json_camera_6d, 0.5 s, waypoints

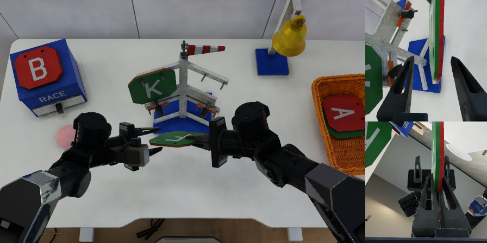R 19 43 877, -85 -4 52, 9 97 21, 6. L -64 44 899, 83 -18 53, 8 98 21, 45. Camera 1035, 0 -36 -93
{"right": {"position": [0.019, 0.043, 0.877], "rotation": [0.519, -0.221, 0.826, 0.086, 0.975, 0.207], "gripper": 0.006}, "left": {"position": [-0.064, 0.044, 0.899], "rotation": [0.554, 0.130, -0.822, 0.078, 0.975, 0.207], "gripper": 0.045}}

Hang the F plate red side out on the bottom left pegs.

{"right": {"position": [0.034, 0.029, 0.849], "rotation": [0.360, -0.278, 0.891, 0.083, 0.960, 0.266], "gripper": 0.000}, "left": {"position": [-0.103, 0.045, 0.861], "rotation": [0.558, 0.123, -0.821, 0.080, 0.976, 0.201], "gripper": 0.046}}
